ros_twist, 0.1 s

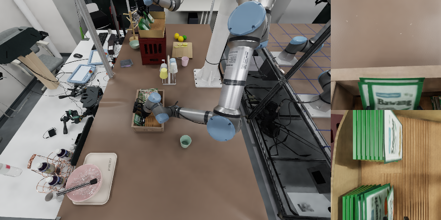R 612 -412 397, -34 0 -94, -94 1 34, 25. L 605 539 51, 44 1 -90, 0 -100 -1, 65. Camera 382 1113 1013, 2 -57 -82, -100 -3 -1

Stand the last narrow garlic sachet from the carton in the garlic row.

right_twist: {linear: {x: 0.000, y: 0.000, z: 0.000}, angular: {x: 0.00, y: 0.00, z: 0.00}}
right_gripper: {position: 0.025}
left_twist: {linear: {x: 0.000, y: 0.000, z: 0.000}, angular: {x: 0.00, y: 0.00, z: 0.00}}
left_gripper: {position: 0.049}
